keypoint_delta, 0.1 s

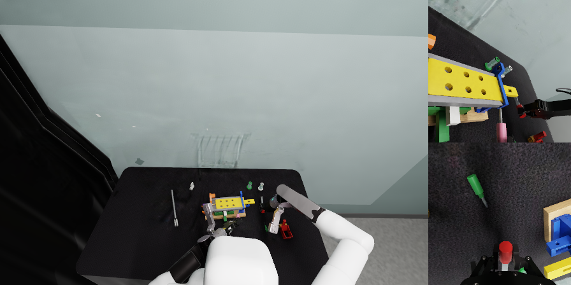R 311 1126 573, -21 96 20, -96 -24 14, 18. L 145 1081 492, 58 43 69, 70 -70 -15, 14. Camera 1197, 2 71 70, 100 -3 0

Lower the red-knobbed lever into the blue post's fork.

R520493504449490497485492495 L500500500490510502510491498
